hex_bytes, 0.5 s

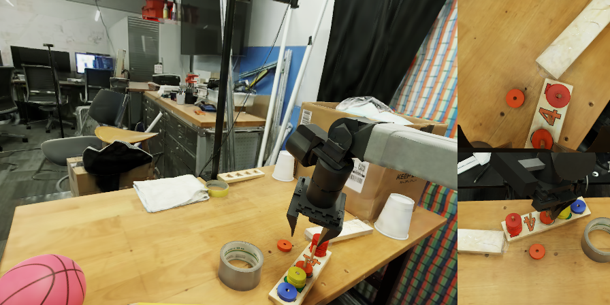R 197 321 444, 9 89 44, 92 9 -38, 52. Camera 409, 3 32 95, 100 -10 0

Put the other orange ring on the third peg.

92369EA8386C75E6074E3
